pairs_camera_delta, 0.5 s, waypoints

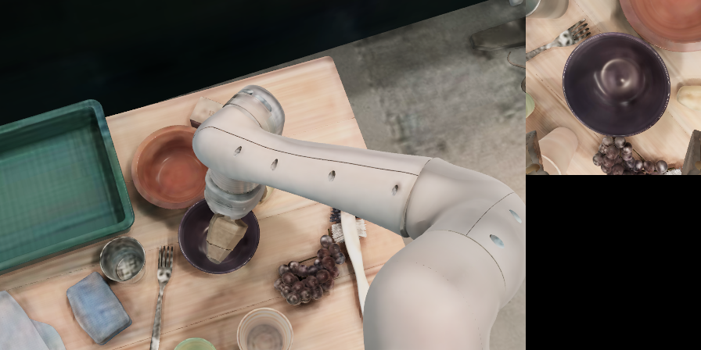R -55 80 1168, -8 51 86, 43 -76 49, 137. Camera 1248, 0 -35 -93

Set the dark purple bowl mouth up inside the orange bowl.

position x=+7 y=-59 z=+24 rotation rx=+0.3 ry=-2.3 rz=-5.8 grip=-86
